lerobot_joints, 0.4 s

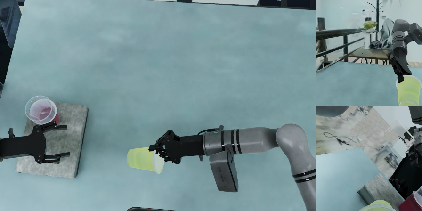R joints 23 104 -102 -85 -82 -75 53, 263 28 174, -7 91 -41, 63 36 69, 3. L joints -4 -75 100 48 37 100 -64, 260 248 209, 24 -95 -21, -97 -25 2, 63. Camera 126 6 963, 30 2 -95, 7 -100 0
{"right_j1.pos": 23.4, "right_j2.pos": 104.0, "right_j3.pos": -101.9, "right_j4.pos": -85.0, "right_j5.pos": -81.6, "right_j6.pos": -75.1, "right_j7.pos": 53.2, "right_grip.pos": 5, "left_j1.pos": -4.2, "left_j2.pos": -74.7, "left_j3.pos": 100.4, "left_j4.pos": 47.5, "left_j5.pos": 37.4, "left_j6.pos": 100.2, "left_j7.pos": -64.0, "left_grip.pos": 98}

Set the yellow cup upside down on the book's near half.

{"right_j1.pos": 21.8, "right_j2.pos": 112.2, "right_j3.pos": -98.6, "right_j4.pos": -69.9, "right_j5.pos": -72.1, "right_j6.pos": -79.3, "right_j7.pos": 35.0, "right_grip.pos": 0, "left_j1.pos": -10.0, "left_j2.pos": -78.1, "left_j3.pos": 103.4, "left_j4.pos": 46.8, "left_j5.pos": 40.0, "left_j6.pos": 101.8, "left_j7.pos": -62.6, "left_grip.pos": 100}
